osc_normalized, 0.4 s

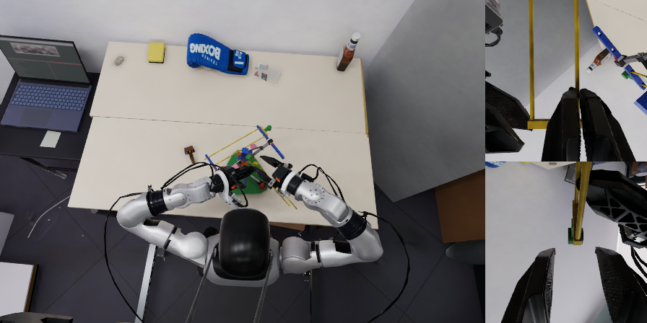R 238 -27 363, 56 77 -31, -82 57 -4, 32. L 239 -8 310, 51 -80 -31, 40 54 -74, 3. Camera -13 14 1079, 33 1 -94, 6 -100 1

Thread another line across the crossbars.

[0.042, 0.065, -0.026, 0.000, 0.010, 0.011, 0.20, 0.001, 0.001, 0.000, 0.000, -0.001, 0.001, 1.00]
